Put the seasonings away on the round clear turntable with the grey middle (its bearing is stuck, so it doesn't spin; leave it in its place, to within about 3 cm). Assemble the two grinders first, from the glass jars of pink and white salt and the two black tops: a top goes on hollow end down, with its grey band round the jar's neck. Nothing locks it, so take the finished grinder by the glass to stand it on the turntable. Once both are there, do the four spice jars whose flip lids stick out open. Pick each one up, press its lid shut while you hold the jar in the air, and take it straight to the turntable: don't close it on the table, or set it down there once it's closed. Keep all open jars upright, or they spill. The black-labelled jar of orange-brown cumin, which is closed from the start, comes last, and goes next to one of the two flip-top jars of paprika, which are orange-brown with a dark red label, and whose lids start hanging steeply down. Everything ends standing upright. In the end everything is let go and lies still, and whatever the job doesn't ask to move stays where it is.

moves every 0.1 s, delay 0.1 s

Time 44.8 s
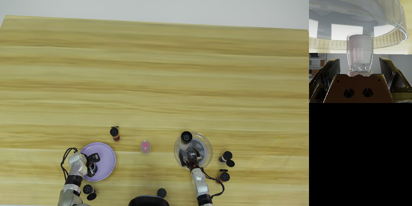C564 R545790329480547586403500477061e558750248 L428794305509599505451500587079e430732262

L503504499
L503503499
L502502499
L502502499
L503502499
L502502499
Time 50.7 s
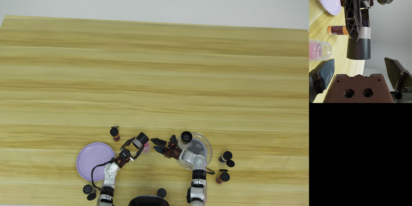C564 R502763329411519542485402513078e549745271 L489766331567492574426489566049e456753256

hold
hold
hold
hold
hold
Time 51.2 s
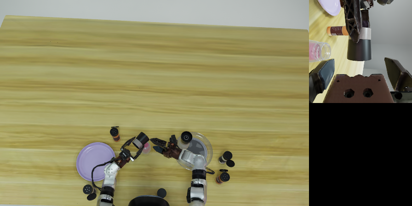C564 R502763329411518542486402513078e549745271 L489766331567491574426489566049e457753256

hold
hold
R490503504
R481505508499499500500
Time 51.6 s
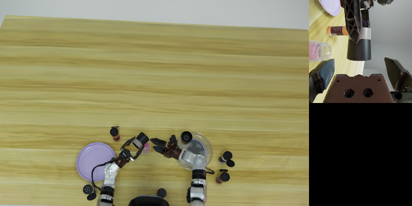C564 R502763329411518542486402513078e548745271 L489766331567491574426489566049e457753256

R485506507
R488508506
R487507505
R485506507499501500500
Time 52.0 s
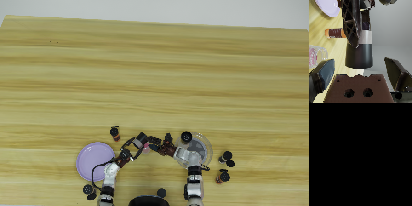C564 R496764331410518540486402513078e545744274 L489766331567491574426489566049e457753256

R488506506
R493505503
R494503502
R494502503
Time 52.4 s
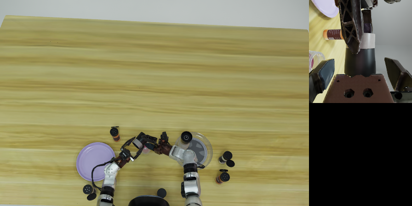C564 R492766333411518541486402514078e542742277 L489766331567491574426489566049e457753256

R493502504
R493503503
R492503503
R494502502
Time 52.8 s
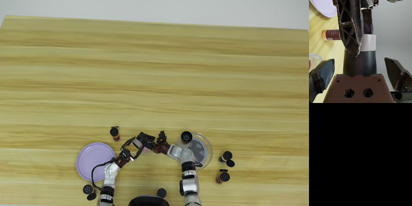C564 R489766334411518541486402514078e541741278 L489766331567491574426489566049e457753256

R497502501
hold
hold
hold
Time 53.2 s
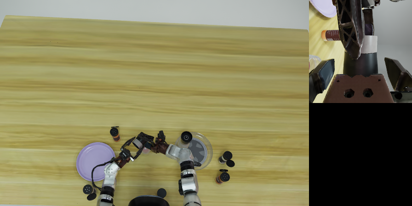C564 R488766335411519541486402514078e540740279 L489766331567491574426489566049e457753256

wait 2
R500500500500500500460
R500500500500500500460
R500499500500500500460
R500500500500500500460
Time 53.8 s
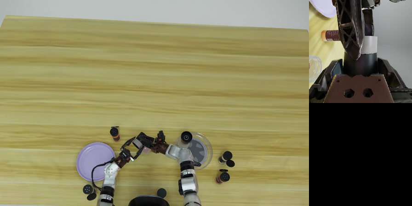C564 R488766335411519541486402514052e540740279 L489766331567491574426489566049e457753256

R500500500500500500460
R500500500500500500460
hold
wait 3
L500500500500500500531
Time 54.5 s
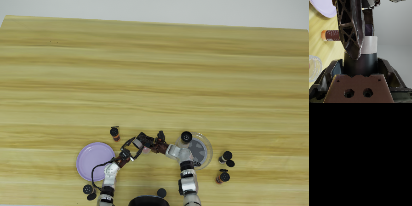C564 R488766335411519541486402514052e540740279 L489766331567491574426489566049e457753256

L500500500500500500531
L500500500500500500525
L500501499500500500506
hold
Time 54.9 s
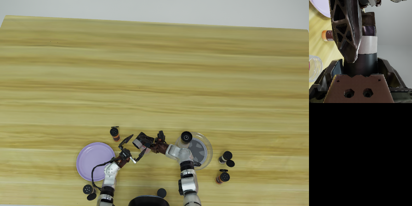C564 R488767335411519541486402514052e540740279 L489766331567491573426489566078e457753256

hold
hold
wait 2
R499500501505497495490 L492499490497505502500
R498501502509494489490 L484497480494509503500
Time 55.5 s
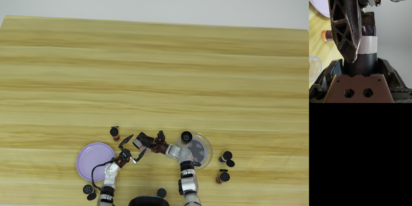C564 R488766335411519541485402513052e540740279 L489766330568491573427489567078e456753256

R498503502512493485490 L478493473492513503500
R500504502513493484490 L478490472492514502500
R500502503514493484490 L476489472492514501500
R500501504514493485490 L477490473492512501500
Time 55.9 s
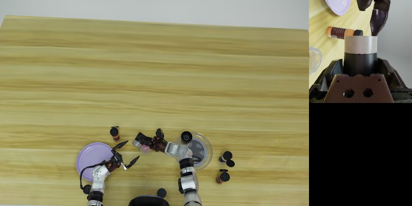C564 R487767335411528536469405499052e540738281 L481766321579502562438492578078e447751250

R500501503510495489490 L482492481495508501500
R500501503509496490490 L498496489496507501500
R500500503509496490490 L509500494496506501500
R501499504509496490490 L513502495495506502500
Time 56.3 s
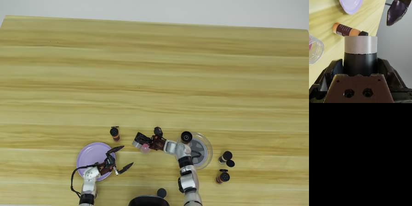C564 R487768335413536534457411486052e540737282 L477764314585507552448497585078e441748247

R501499504507497493490 L511502496497505502500
R501500504509496490490 L505501498499503502500
R501501504512495487490
R501500505514493484490
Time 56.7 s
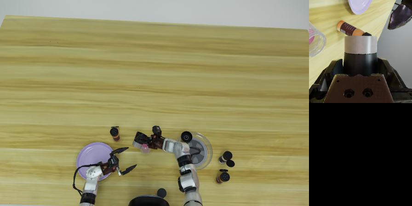C564 R486768336416543533449418475052e540736283 L481765313588510547453500588078e441748247

R501500506515493484490 L498499501
R501500506515493484490 L498499501
R501501505515493484490 L498499501
R501500506515493483490 L498499501
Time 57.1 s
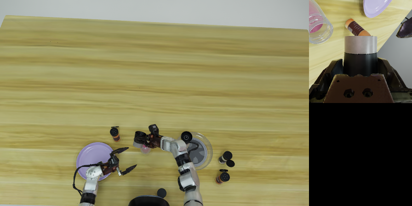C564 R486769336421553532438434458052e540735284 L481765313588510547453499588078e441748247

R501500506515494483490 L498499501
R502501507515494484490 L498499501
R502501507515494484490
R502501507515493484490
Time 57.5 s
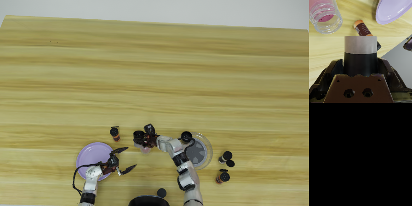C564 R485769337429562534432454443052e539733285 L481765313588510547453499588078e441747248

R502500507515493484490
R502500507516493484490
R503501507516494484490
R503501507516494484490
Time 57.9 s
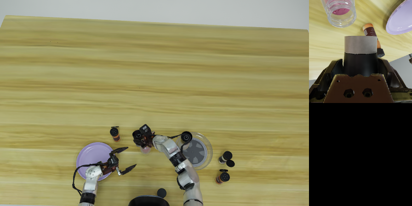C564 R485771338438569538432477430052e538732286 L481765313588510547453499588078e441747248

R503500508516494484490
R502498507511496489490
R502497506506499495490
R501497505503500499490
